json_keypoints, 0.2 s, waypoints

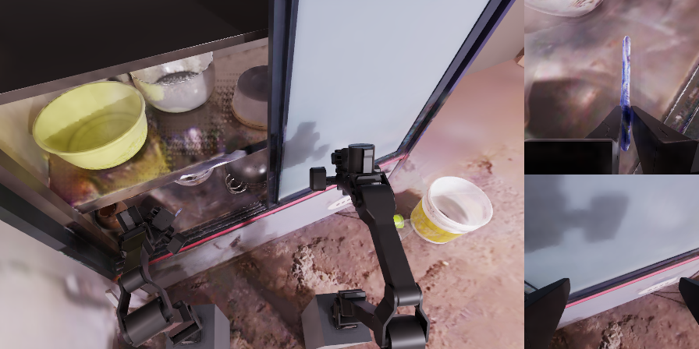R 349 -230 276, 76 1 -66, 0 -100 -1, 86. L 325 321 62, 65 -11 -75, -54 -76 -36, 6. Camera -98 18 932, 57 -4 -82, -8 -100 -1
{"right": {"points": [258.0, -231.0, 354.6, 348.8, -177.4, 276.6, 348.4, -283.3, 275.3]}, "left": {"points": [246.6, 334.4, 152.3, 318.2, 311.2, 57.9, 332.0, 330.8, 67.0]}}

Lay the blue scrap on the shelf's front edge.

{"right": {"points": [258.0, -231.0, 354.7, 348.9, -177.4, 276.8, 348.4, -283.4, 275.5]}, "left": {"points": [225.1, 310.4, 164.6, 301.0, 285.2, 74.6, 310.2, 302.2, 79.7]}}
